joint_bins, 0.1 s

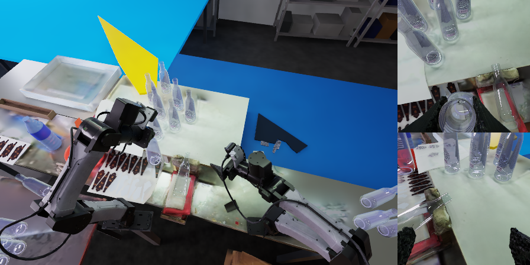R joints 43 43 31 -6 -9 -3, 209 -80 224, 58 75 -32, 79 -61 -1, 94. L joints -31 70 99 -81 -3 -4, 233 187 343, 55 -25 -79, -43 -90 -1, 27. Camera -180 -20 960, 57 4 -82, 5 -100 -1

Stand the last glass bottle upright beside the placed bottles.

135 135 130 133 129 128 254 119 132 130 130 129 129 0
